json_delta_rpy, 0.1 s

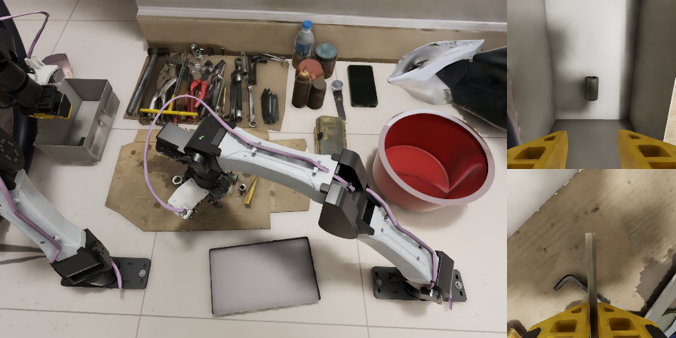R 182 132 68, -2 18 -98, 58 80 14, 5. L 359 525 138, 13 0 -99, 1 -100 0, 33. Camera -83 -6 722, 46 4 -89, 4 -100 -2

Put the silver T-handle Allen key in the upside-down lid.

{"right": {"position": {"x": -1.6, "y": -1.6, "z": 1.3}, "rotation": {"roll": -0.1, "pitch": 0.0, "yaw": -0.1}, "grip": 0.00}, "left": {"grip": 0.36}}
